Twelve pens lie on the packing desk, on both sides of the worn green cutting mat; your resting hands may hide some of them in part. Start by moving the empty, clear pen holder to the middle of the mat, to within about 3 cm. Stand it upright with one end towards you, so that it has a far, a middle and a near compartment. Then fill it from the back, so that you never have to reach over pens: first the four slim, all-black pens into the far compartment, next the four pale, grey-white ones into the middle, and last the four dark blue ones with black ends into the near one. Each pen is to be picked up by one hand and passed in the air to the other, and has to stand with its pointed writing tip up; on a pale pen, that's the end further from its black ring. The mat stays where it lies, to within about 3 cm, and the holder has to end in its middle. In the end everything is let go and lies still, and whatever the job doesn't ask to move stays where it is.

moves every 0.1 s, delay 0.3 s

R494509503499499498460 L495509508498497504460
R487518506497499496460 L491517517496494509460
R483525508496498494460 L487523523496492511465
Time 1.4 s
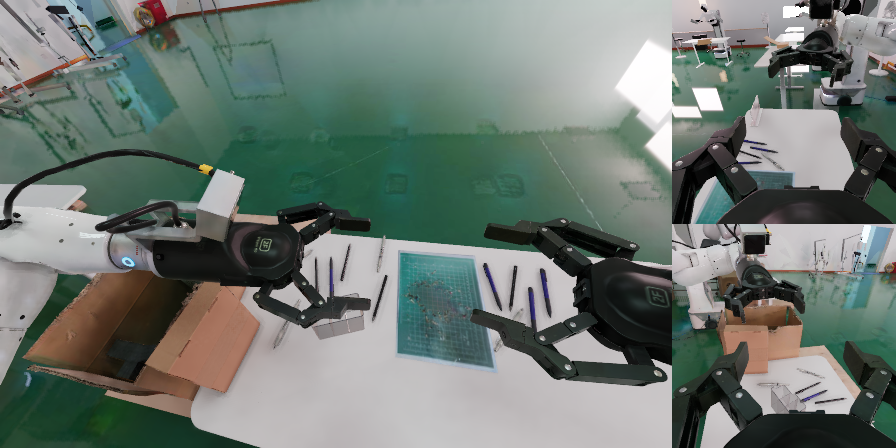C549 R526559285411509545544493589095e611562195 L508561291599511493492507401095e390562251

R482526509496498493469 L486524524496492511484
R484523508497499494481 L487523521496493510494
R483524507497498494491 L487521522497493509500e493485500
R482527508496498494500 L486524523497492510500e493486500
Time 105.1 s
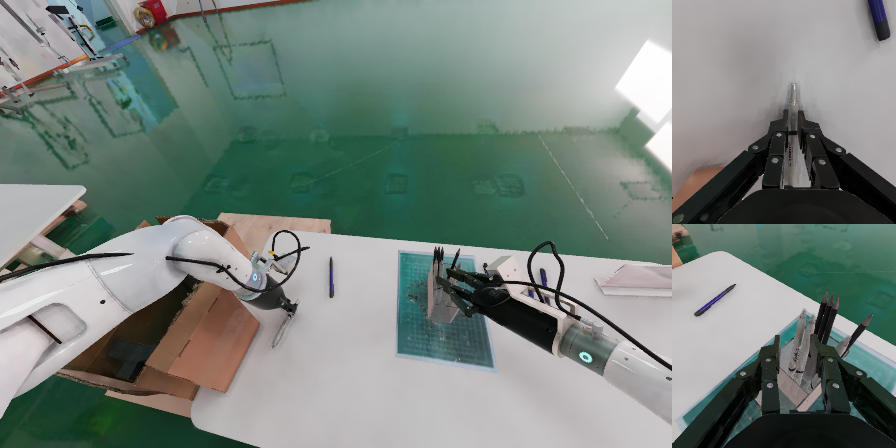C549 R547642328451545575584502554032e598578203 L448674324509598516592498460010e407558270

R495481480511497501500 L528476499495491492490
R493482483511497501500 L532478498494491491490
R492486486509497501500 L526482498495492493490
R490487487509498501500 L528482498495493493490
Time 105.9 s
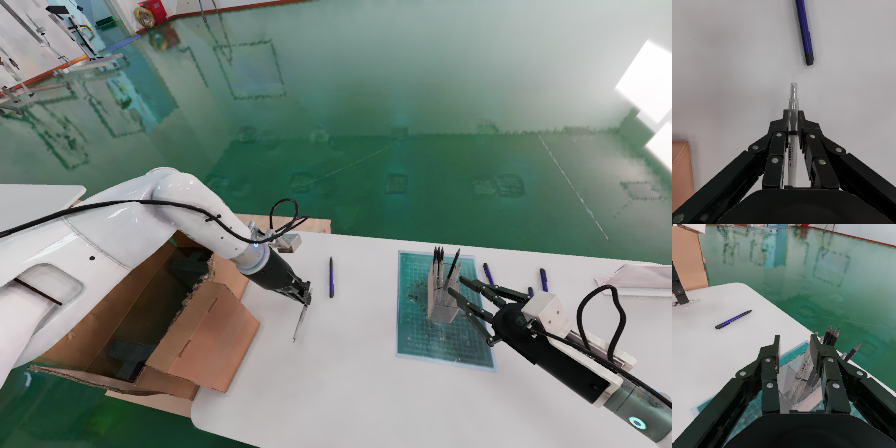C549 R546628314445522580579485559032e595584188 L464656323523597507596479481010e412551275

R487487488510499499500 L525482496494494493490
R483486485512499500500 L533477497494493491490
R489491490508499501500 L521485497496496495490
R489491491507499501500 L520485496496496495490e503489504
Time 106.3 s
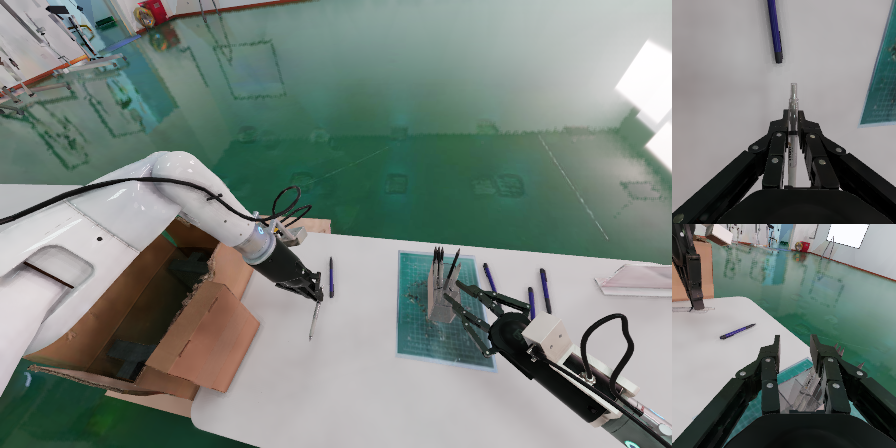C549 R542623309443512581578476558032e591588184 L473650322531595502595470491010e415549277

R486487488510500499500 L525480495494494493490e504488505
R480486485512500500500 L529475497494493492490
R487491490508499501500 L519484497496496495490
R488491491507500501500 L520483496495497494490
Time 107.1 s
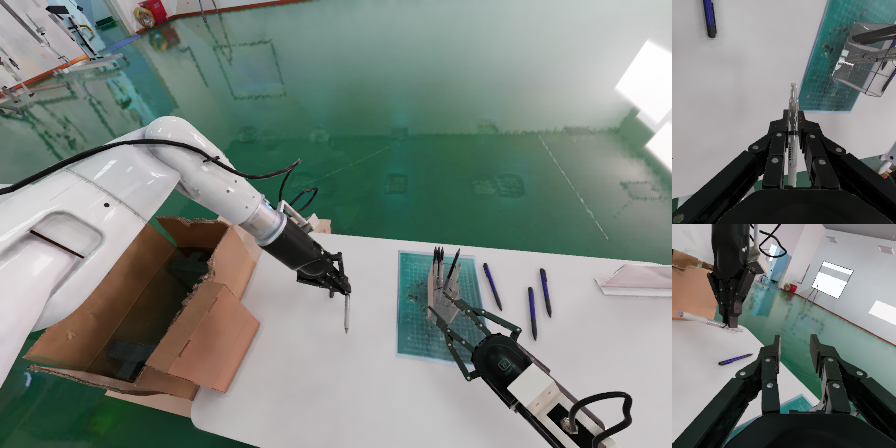C549 R530615300442490581577459550032e580595180 L492636319547588494588453512010e420544281

R488490491509502499500 L522477496494495494490
R485490489509501500500 L524475495493495493490
R489493492506500500500 L518482495495497495490
R491493494505500500500 L514485496496498496490
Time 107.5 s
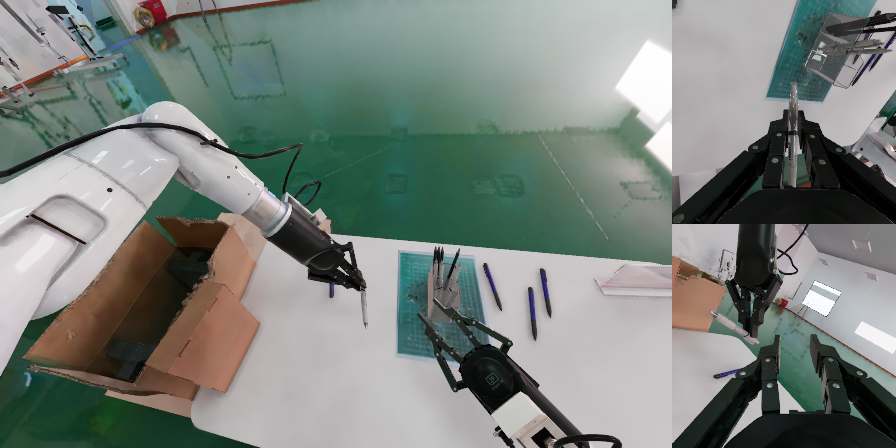C549 R525611295443480579576452543032e574598180 L501628317555583490582448522010e423540282

R493494495505501500500 L513486496497498496490
R493495496504501500500 L511488497497498497490
R495496498503501500500e503499502 L508490498497499497490e501491502
R496497497502500500500e505498503 L506492499498499498490e501491502
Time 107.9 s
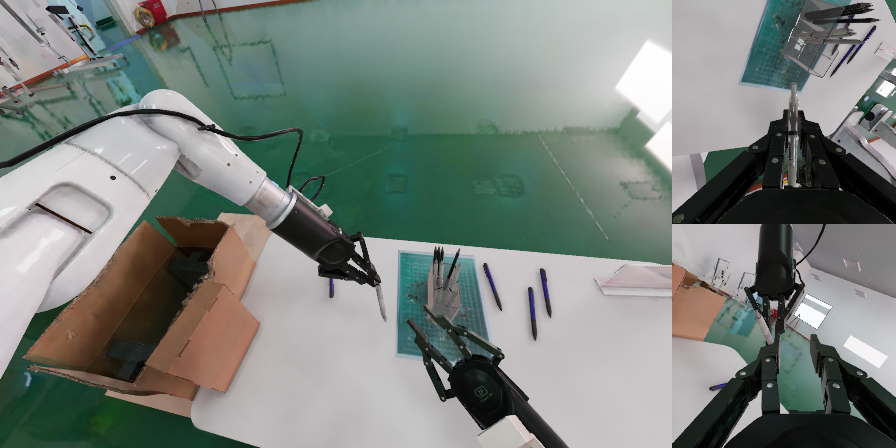C549 R520609292443473578576447538032e570600181 L508620315561578487578445530010e425539283

R498500498501500500500 L506492501499499498490
R498498499502500500500 L506493499499499498490
R496497498502500500500 L506493498498499498490
R496497498503500500500 L506493499
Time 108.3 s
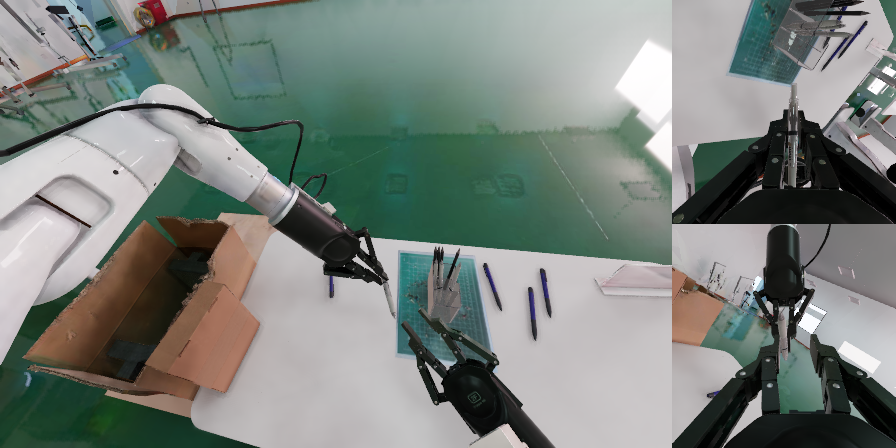C549 R518608290444470577577446535032e569600181 L511617314564576486575443534010e426537283

R497498498 L503496499499499499490
R498498500e504499499 L503497499
Re505498498 Le499496500
hold
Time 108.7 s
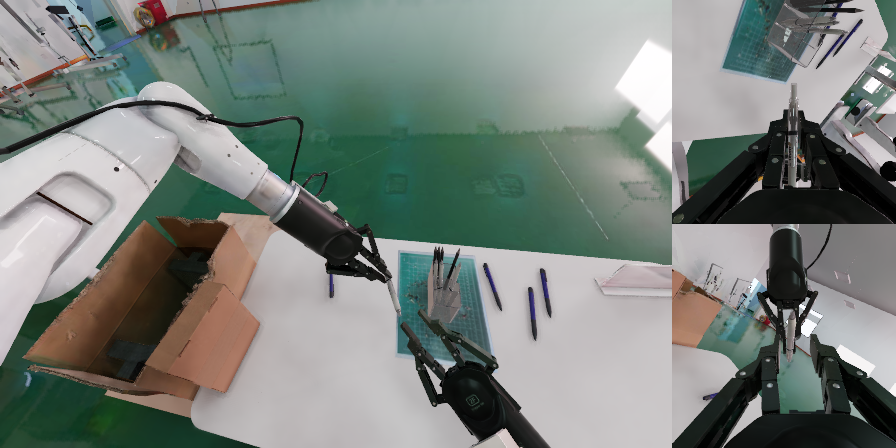C549 R517607290445468577577445532032e568600183 L513615314565574485574443535010e426536284

L499498502
L499498502
hold
hold
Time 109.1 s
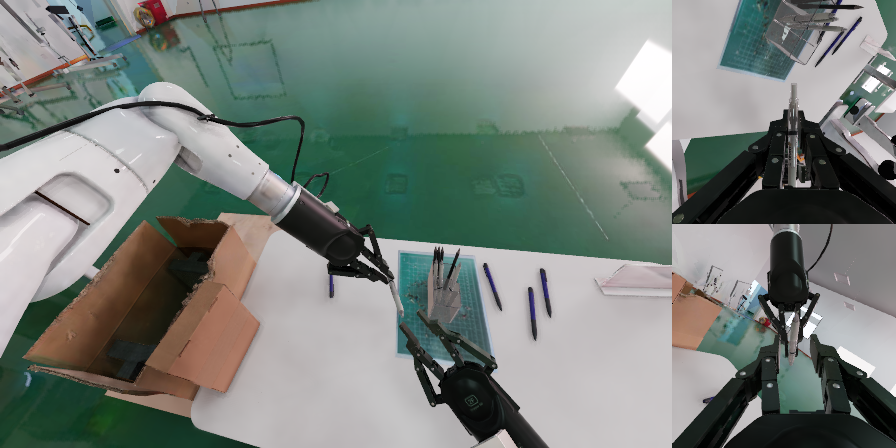C549 R517606289444467576577445532032e569600183 L513615313565574485573442536010e426535284

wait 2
R494495507499501499500
R489491513
R488491514
R488494514
R490497509499500500489
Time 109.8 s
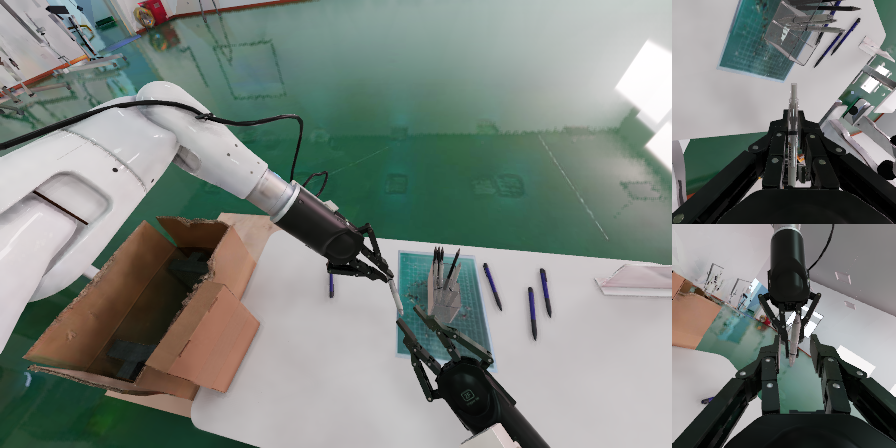C549 R515605292444468577576444532032e569600182 L513614314566574485573442536010e426535284

R494498505499500500489
R497500502500500500472
R498501500500500500477e506498502
R498499499500499500489e506498501
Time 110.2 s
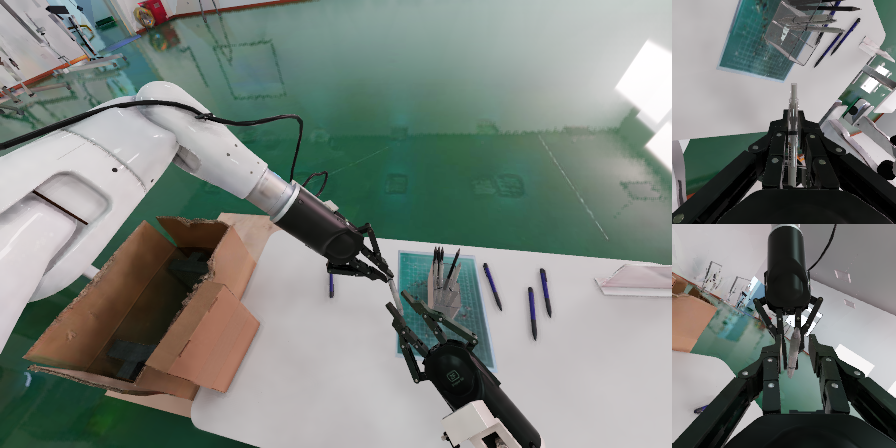C549 R512603297445469577577444532026e568600180 L513614314566574485573442536010e426535284

R500499500500499501491 Le501495501
R500499500500500500491 L501500500500500500516e501494501
R499498500500500500491 L500500500500500500516
L495496502501500500513
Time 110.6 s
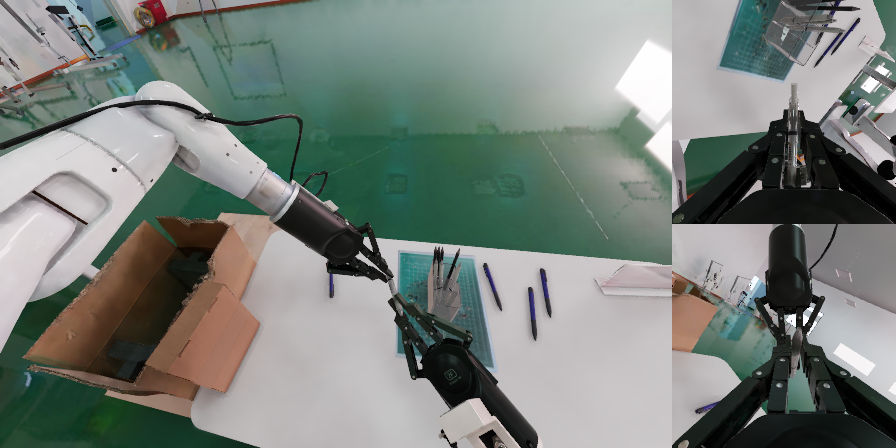C549 R511603297445469577576444533010e569600181 L513614314566574485573442536010e426535284

L490491506502500501500
R505504504494498501491 L485495509503501504500e500487501
R510508509488496501491 L483502511504501505500
R516511514485496500491 L484510512506502507500
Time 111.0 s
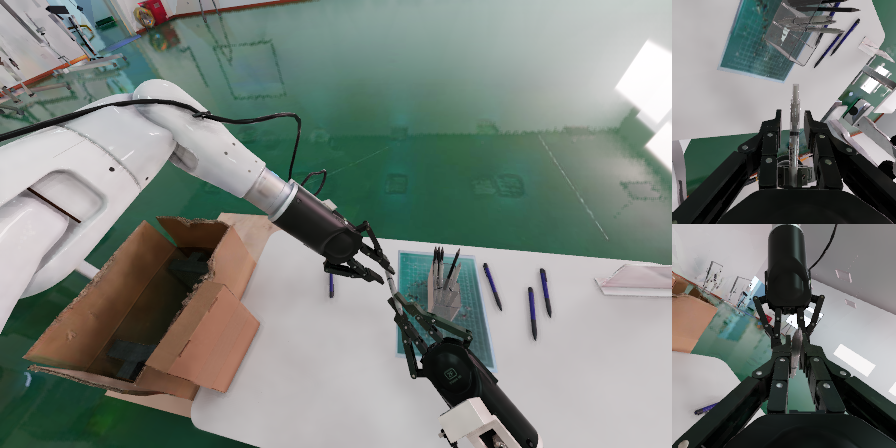C549 R511602297445469577576444532010e570600180 L512613314566574486573442536024e425533284

R518512516483496500491 L482516514507502509500
R520510519482497498491e546473504 L480521517508502509500
R521510520482497497491e547469510 L480524518508503510500
R515506513489499498491 L487517512505502507500
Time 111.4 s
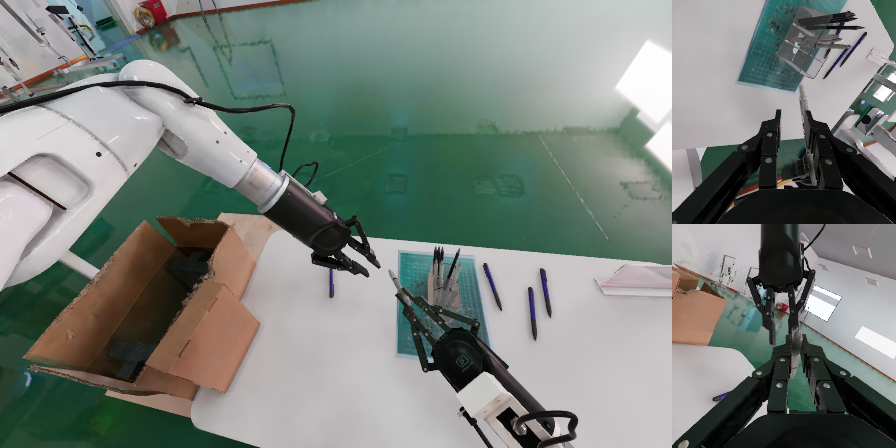C549 R516605301441482579576454546010e579595179 L504615319559580490579446531024e425529284

R515505512491500498491 L490517511505502506500
R514508514486499499491 L486523515506503508500
R518504516489500498491 L486522512505502507500
R516505513489500497491 L488522511505502507500e504499501
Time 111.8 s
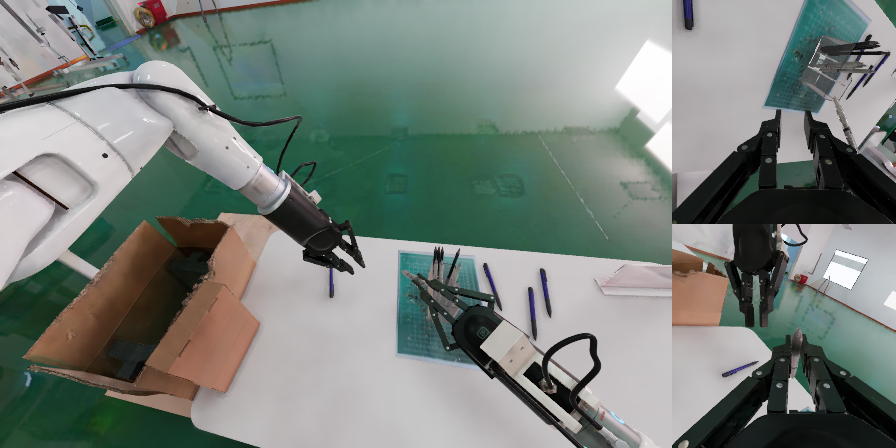C549 R523608308439500579574464558010e594585182 L497623325549587496585453524024e426528284

R516507514487500498491 L484526514506503509500e506501501
R517503515489501497491 L486523514506503508500
R516504513489501497491 L489524512506503508500
R516505513487501497491 L485528513506503509500
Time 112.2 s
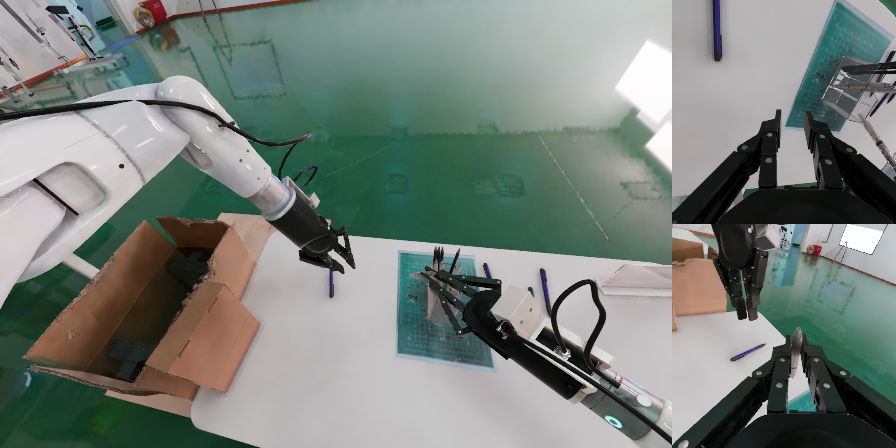C549 R529611314438516577573476564010e604575188 L491632331539592502591461518024e428529284

R516504513489502497491 L488524511505504507500
R515504513489503497491 L488525511505503507500
R515506513486503498491 L485528514506503509500
R514502512490502497491 L489523510505503507500
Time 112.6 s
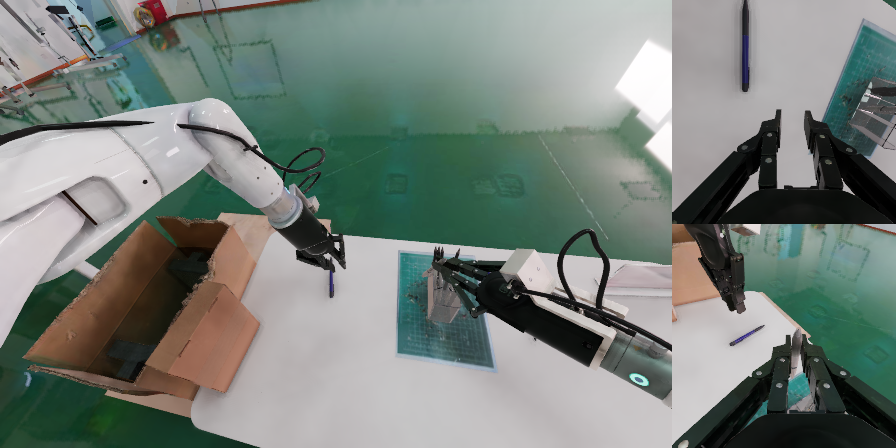C549 R536612320441532574574486565010e611562197 L485641337528596509595471511024e430531285

R511502511492502496491 L492520509504503506500
R506504509490503497491 L492519509504503506500
R507501511491503497491 L493518507503502505500
R506501509494502497491 L495514505503502503500
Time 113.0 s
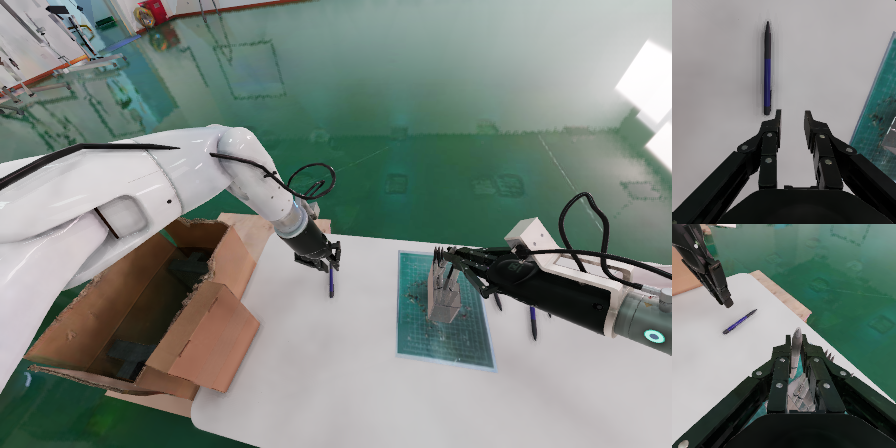C549 R542614325445546570577496563010e614550206 L479650343519597515598480506024e433534285

R504502507495502497491 L496511504502502503500
R503503506495502497491 L496510503502501503500
R502500507496501497491 L497508503
R502501506496501498491 L499508501501502502500
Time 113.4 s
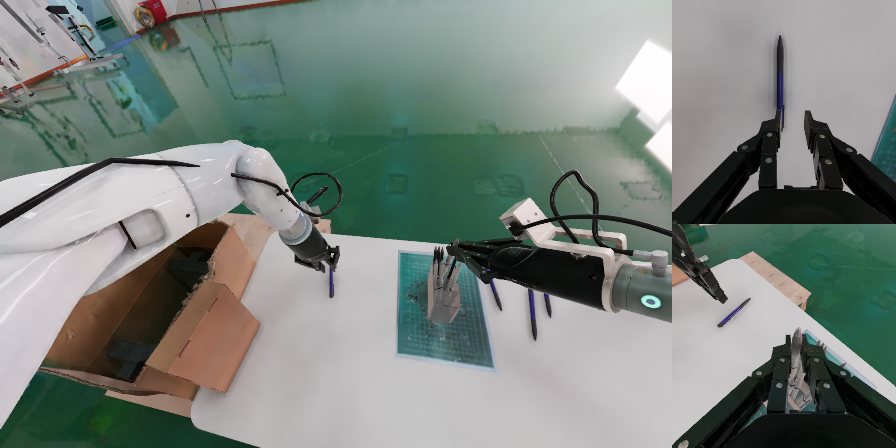C549 R545615329450556566580501559010e613540214 L476656346513597519599486503024e436537285

R501502505496502498491 L498507502
R501502505495502498491 L499508502501501501500
R501500506496501497491 L498508502502501502500
R501500503 L499505500
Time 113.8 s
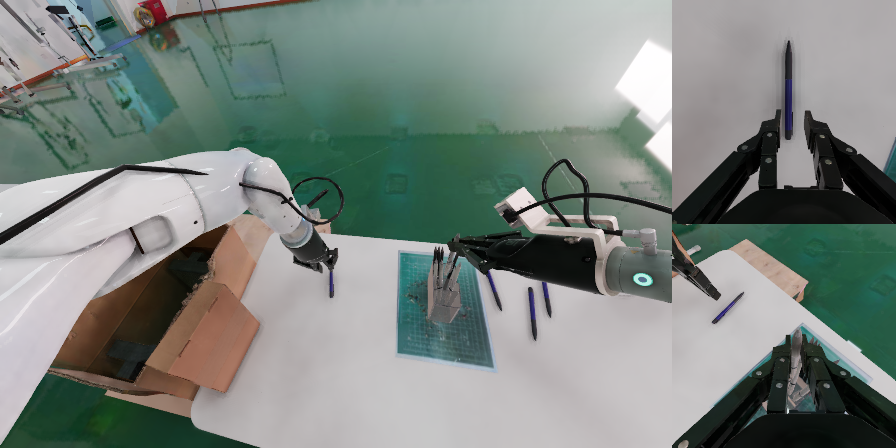C549 R547615332454561564582503556010e612535219 L474659347510597521599489502024e437538285

R499502499 L502502499
R499502498 L502501500
hold
L502501499
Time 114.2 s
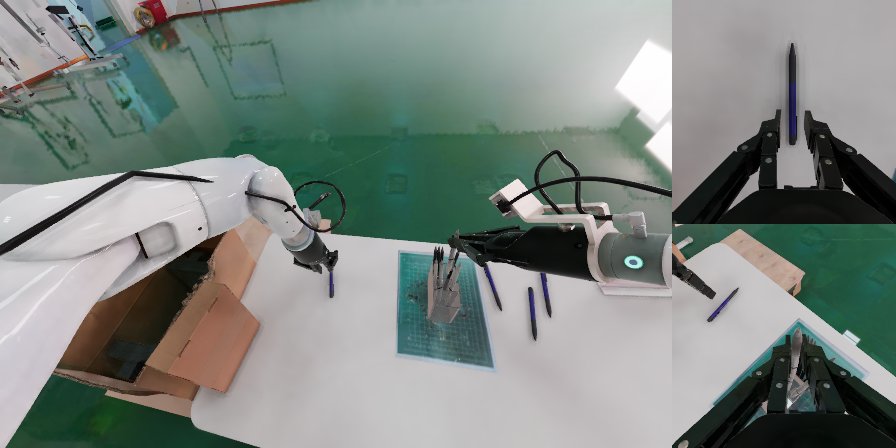C549 R548615334457565562584503555010e610530223 L473661348508597523600491501024e437539285

L502501499
L502501499
L502501499
L501501499
L501501499
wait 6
R501514498 L502511499499499499500
R502529496 L503522498499498498500
R502537495 L504524496
R502535497 L504520498
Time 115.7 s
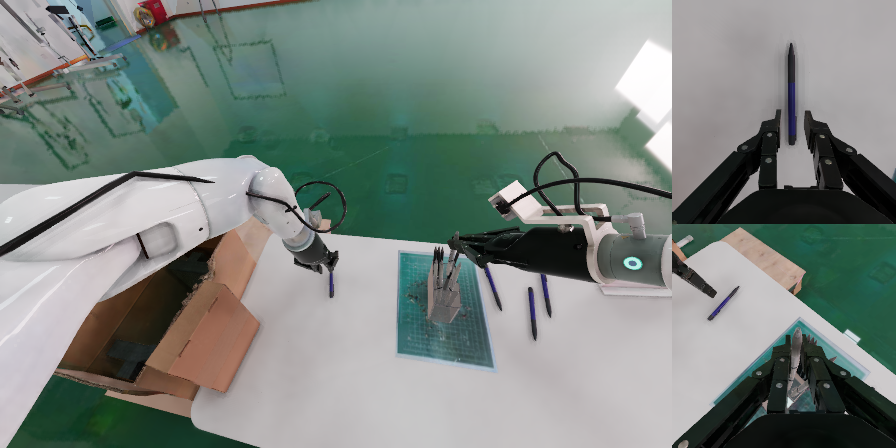C549 R547617334457565562583502555010e610531223 L473662348508597523600491501024e438540285

R501530497 L504516500
R502531496 L504514499
R502533497 L504512500
R502522498 L503507500
